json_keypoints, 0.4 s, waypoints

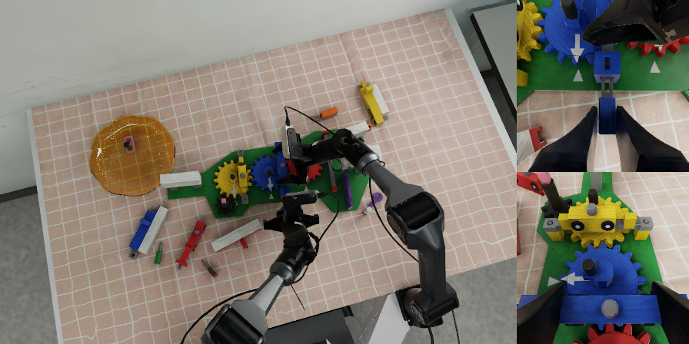R 455 -46 54, 12 71 -69, 99 -17 0, 83. L 324 -34 47, 50 -8 -86, -17 -99 0, 17. Camera 167 97 1180, 25 -7 -97, -27 -96 0
{"right": {"points": [440.2, -131.7, 136.7, 404.2, -37.2, 54.2, 505.6, -54.9, 53.8]}, "left": {"points": [264.4, -23.7, 150.2, 321.3, -51.8, 46.8, 327.5, -15.7, 46.8]}}

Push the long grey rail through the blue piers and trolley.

{"right": {"points": [441.3, -131.8, 136.3, 405.3, -37.9, 53.8, 504.0, -54.2, 52.9]}, "left": {"points": [276.5, -24.4, 150.5, 334.5, -45.1, 47.1, 337.9, -25.4, 46.9]}}
